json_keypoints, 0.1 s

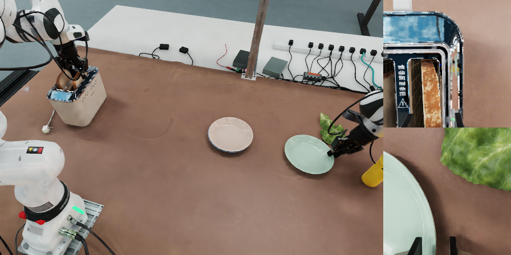R 528 -412 31, -13 39 -91, 26 -87 -41, 32. L 505 715 217, 1 0 -100, 5 -100 0, 46. Camera -185 -17 894, 61 19 -77, 28 -96 -1
{"right": {"points": [544.4, -459.4, 139.9, 521.7, -389.7, 41.4, 535.2, -434.8, 20.0]}, "left": {"points": [504.0, 714.9, 337.4, 506.6, 681.9, 217.4, 503.1, 747.5, 217.3]}}

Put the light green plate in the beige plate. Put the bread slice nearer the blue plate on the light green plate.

{"right": {"points": [548.9, -455.7, 134.6, 527.1, -383.3, 38.0, 540.2, -427.9, 15.4]}, "left": {"points": [509.1, 717.0, 331.9, 510.9, 683.8, 212.0, 507.4, 749.6, 211.8]}}
